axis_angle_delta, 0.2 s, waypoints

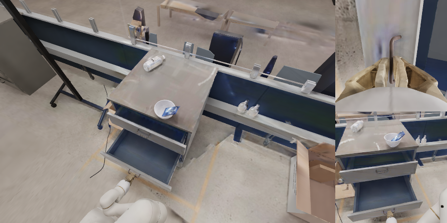R 444 17 -403, 83 12 -54, 54 9 84, 4. Camera 391 -336 814, 46 32 -83, 57 -82 0

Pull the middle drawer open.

position: -0.3 -0.1 -0.3; rotation: -0.03 0.92 0.38 0.6; gripper: 0.0
